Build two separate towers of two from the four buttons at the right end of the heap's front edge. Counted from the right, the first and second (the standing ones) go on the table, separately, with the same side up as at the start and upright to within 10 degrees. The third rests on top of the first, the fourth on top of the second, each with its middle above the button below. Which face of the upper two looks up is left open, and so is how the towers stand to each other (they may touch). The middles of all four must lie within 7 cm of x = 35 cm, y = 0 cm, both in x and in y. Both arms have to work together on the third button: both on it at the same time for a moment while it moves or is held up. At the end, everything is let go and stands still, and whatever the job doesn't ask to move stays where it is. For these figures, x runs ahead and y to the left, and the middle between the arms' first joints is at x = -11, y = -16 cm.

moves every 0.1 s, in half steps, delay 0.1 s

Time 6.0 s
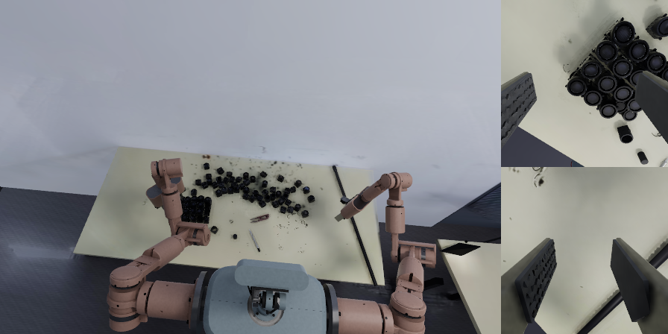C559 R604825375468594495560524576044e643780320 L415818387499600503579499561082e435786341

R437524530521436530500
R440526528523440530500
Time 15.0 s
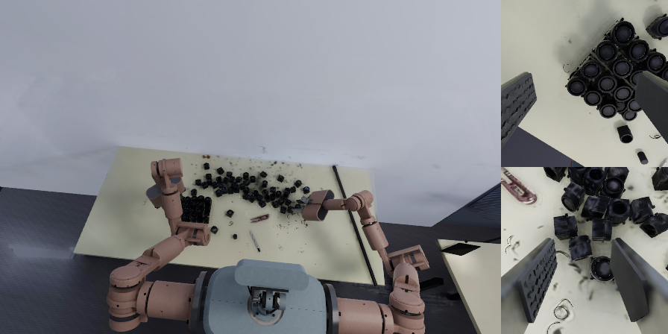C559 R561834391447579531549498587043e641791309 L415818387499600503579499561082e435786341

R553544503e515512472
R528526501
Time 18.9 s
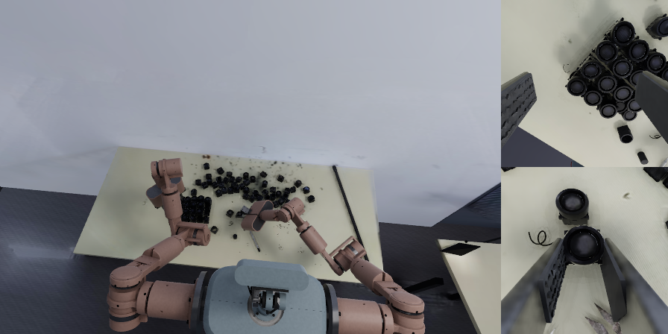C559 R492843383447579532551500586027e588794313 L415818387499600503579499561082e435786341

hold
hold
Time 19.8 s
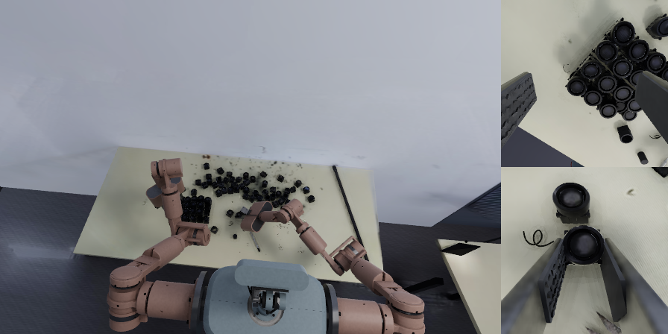C559 R491846383447579532551500586027e589794313 L415818387499600503579499561082e435786341

R502506502500498498517
R500502500500500500517
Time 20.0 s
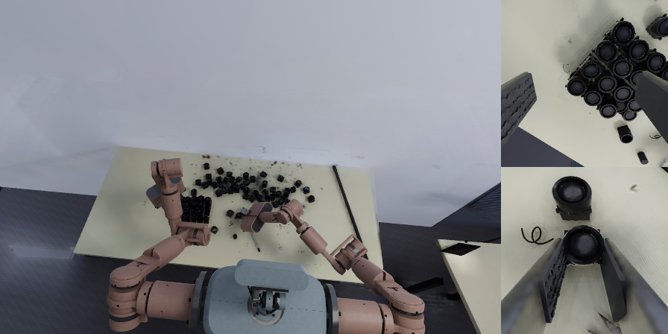C559 R491847383447579531551500586036e590794314 L415818387499600503579499561082e435786341

R500502500500500500507
hold
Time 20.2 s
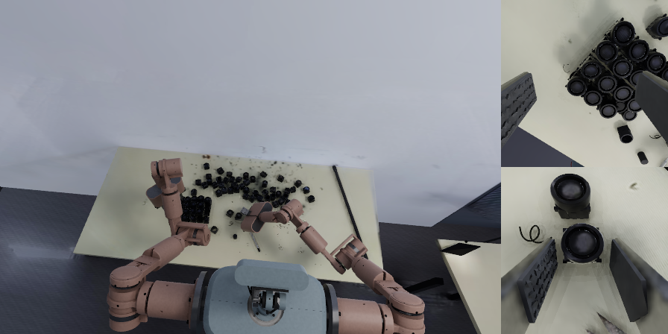C559 R491848383447579531551500586042e590793314 L415818387499600503579499561082e435786341

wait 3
R517478492
R532456483
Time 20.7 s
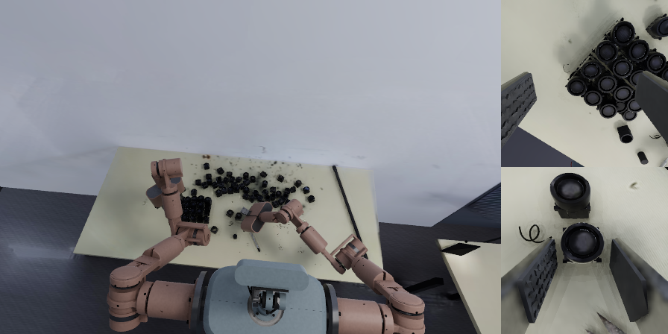C559 R492847382447579531551500586043e591794314 L415818387499600503579499561082e435786341

R553454487502496500500
R572458493502494502500
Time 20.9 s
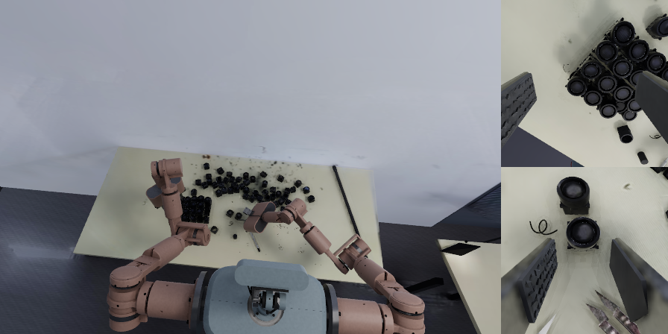C559 R497841380446579531549500587043e597794314 L415818387499600503579499561082e435786341

R597472509500490504500
R615484521500484504500
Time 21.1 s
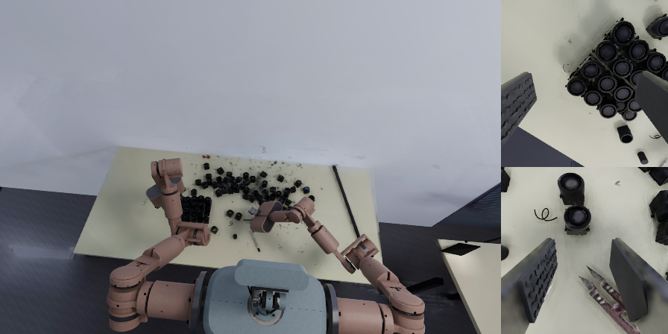C559 R506837379443577528545500589043e606794315 L415818387499600503579499561082e435786341

R623490526500484504500
R623490526500486504500
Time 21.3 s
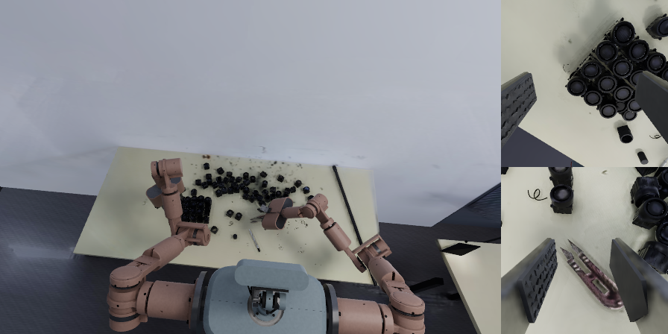C559 R518836382441577525538500592043e616793316 L415818387499600503579499561082e435786341

R621490526503486506500
R621490526503486506500
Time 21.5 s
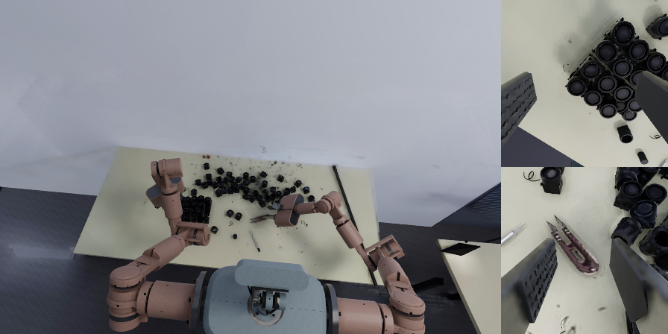C559 R530834384437575522532499595043e626792315 L415818387499600503579499561082e435786341

R621494526501486506500
R617500525501486506500
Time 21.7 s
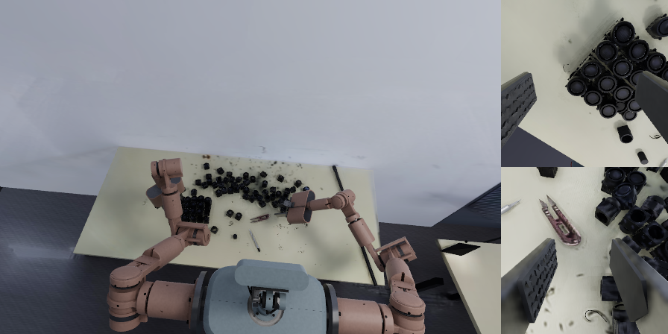C559 R543834387434573518525499597043e634789315 L415818387499600503579499561082e435786341

R596514519499492506500
R574524515498494504500
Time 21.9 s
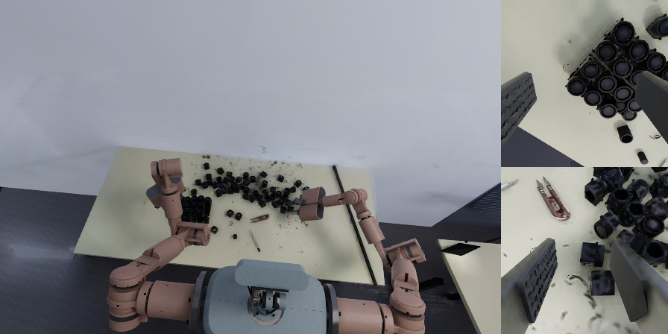C559 R554835389432572516522499598043e639788314 L415818387499600503579499561082e435786341

R557536512
R547540509500498502500
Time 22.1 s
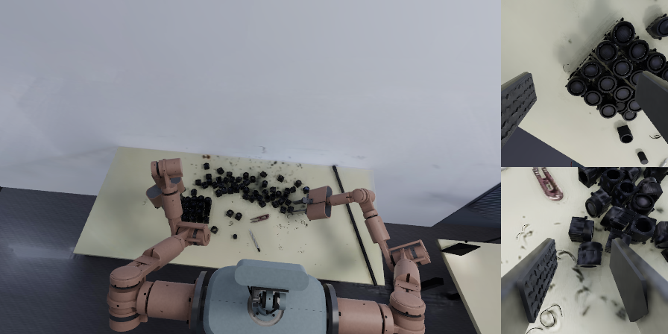C559 R559838391431571514519499598043e640787313 L415818387499600503579499561082e435786341

R525524506
R506506501
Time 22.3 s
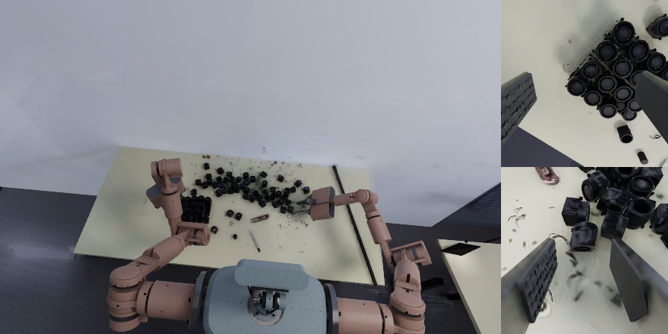C559 R563842391431571514519499598043e641787313 L415818387499600503579499561082e435786341

hold
hold
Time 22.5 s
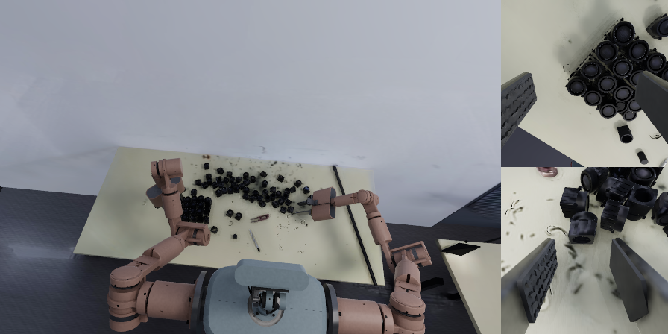C559 R563842391431571514519499598043e641788312 L415818387499600503579499561082e435786341

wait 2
R486512501500510500500
R470524503500520500500
R470526501500512500500
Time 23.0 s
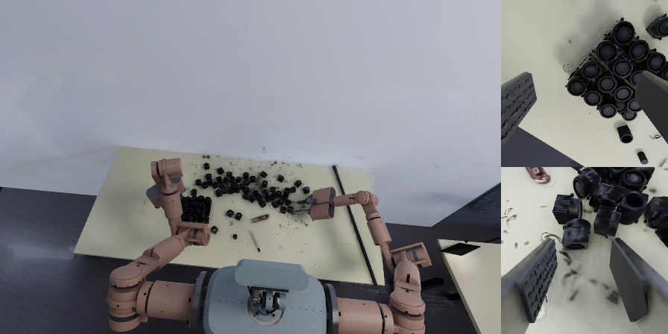C559 R560843392432571520527499596043e640790311 L415818387499600503579499561082e435786341

R478522498500504500500
R482518502
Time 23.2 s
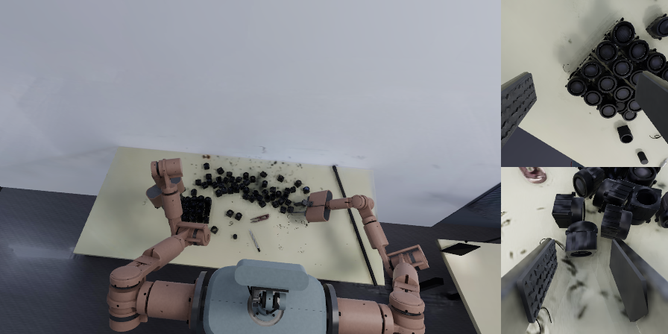C559 R558845392432571520528499596043e639791310 L415818387499600503579499561082e435786341

R484516506
R490510503500500500475
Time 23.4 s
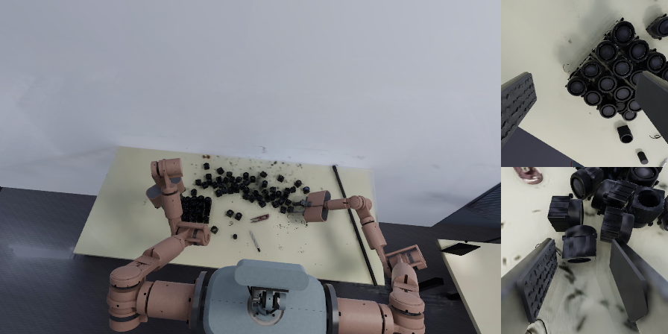C559 R556847393432571521529499596043e638792310 L415818387499600503579499561082e435786341

R494502501500500500475
R498500500500500500491
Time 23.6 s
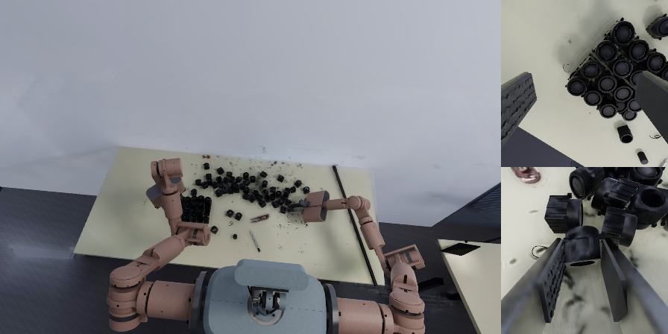C559 R556847393432571521529499596026e637792310 L415818387499600503579499561082e435786341

R500502500500500500494
R500500500500500500494
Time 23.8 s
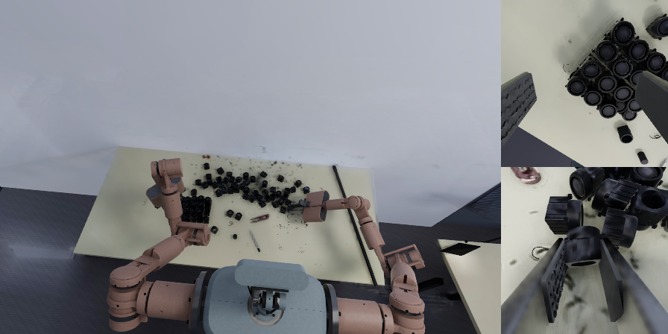C559 R555847393432570521529499596025e637792310 L415818387499600503579499561082e435786341

R500500500500500500494
R504482498500500500504 L514500501499516494462
R510464497 L528500501499534490462
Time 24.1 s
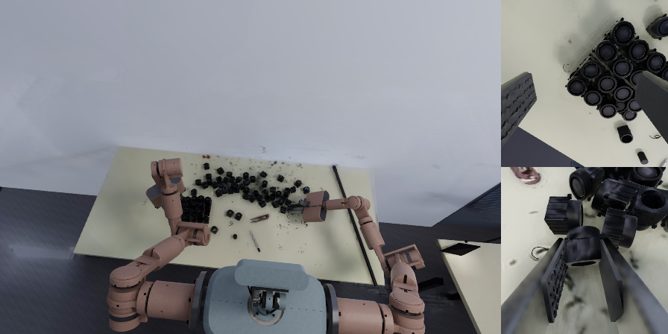C559 R555847393432571521529499596025e637792310 L416818387500600503581499559071e435786341

R508454495 L542502500500550484485
R504448496 L554504501500564480500
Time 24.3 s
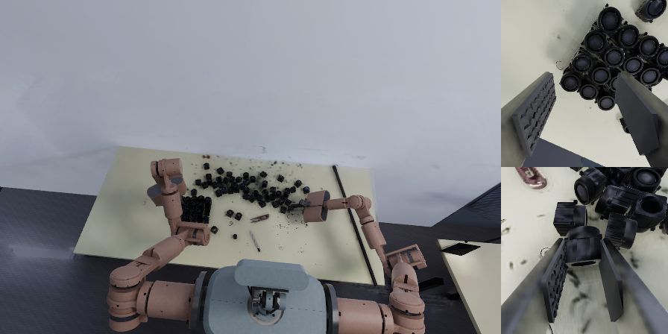C559 R556843391432571520529500596025e638791310 L420819387505600502589495545048e435786341

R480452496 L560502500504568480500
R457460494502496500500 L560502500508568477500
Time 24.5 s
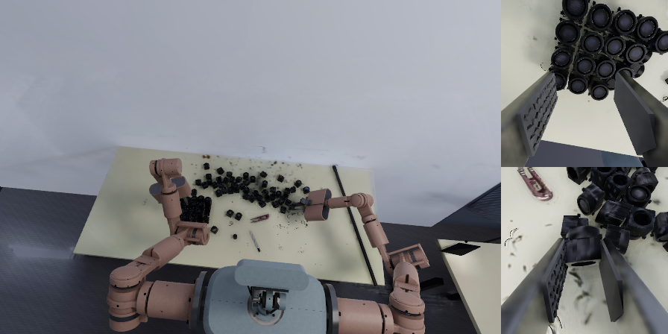C559 R555837391433571521530500595021e639790311 L428819387515599500598485515046e434786342

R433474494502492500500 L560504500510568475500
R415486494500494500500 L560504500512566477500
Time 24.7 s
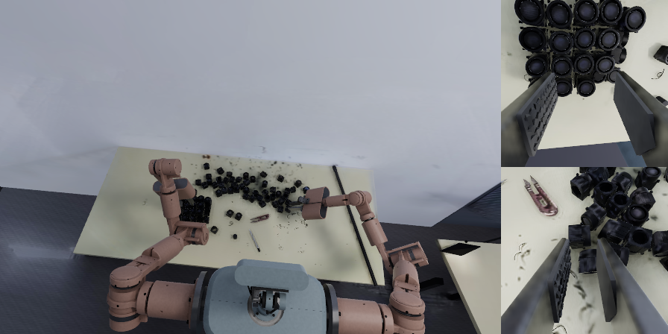C559 R549834391432571520527499596019e637789313 L434819388524597499596476488046e433786341

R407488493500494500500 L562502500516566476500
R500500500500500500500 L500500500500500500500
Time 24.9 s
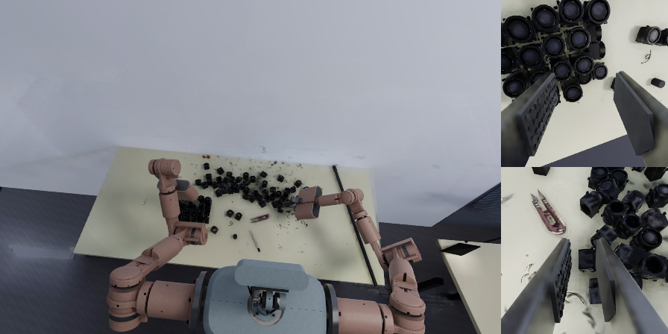C559 R539833390432571518525499597019e633789315 L441819388532595497588469463045e433786341

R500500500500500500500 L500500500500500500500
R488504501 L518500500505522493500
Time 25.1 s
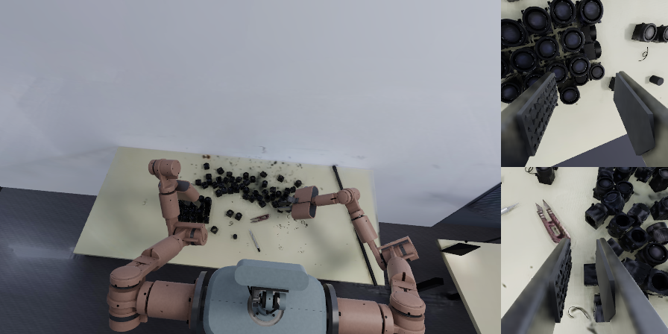C559 R542834391433572519526499596019e631789316 L439819387531595497589470466045e432787341

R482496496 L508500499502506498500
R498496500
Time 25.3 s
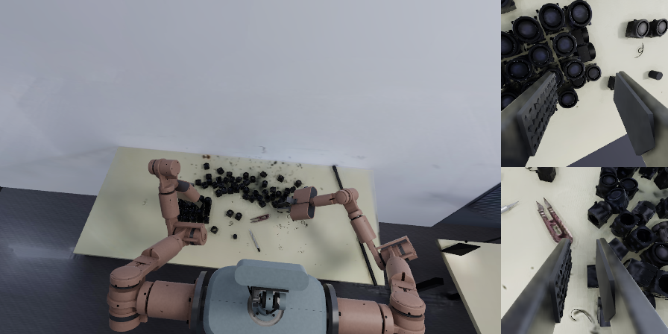C559 R538833389432571517524500597019e631789316 L441819388532595497587469462045e432787341

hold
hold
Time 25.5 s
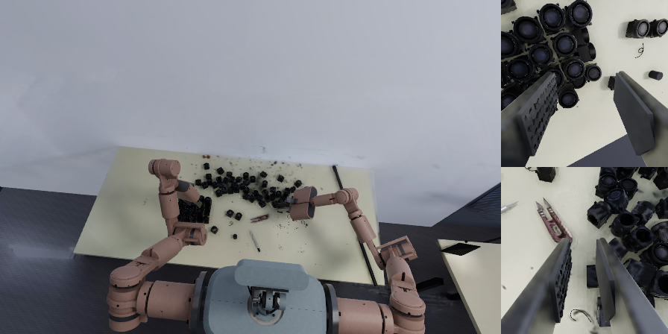C559 R538833389432571517524500597019e631789316 L441819388532595497587469462045e432787341

hold
R520500502500502500525
R542500502500504500525
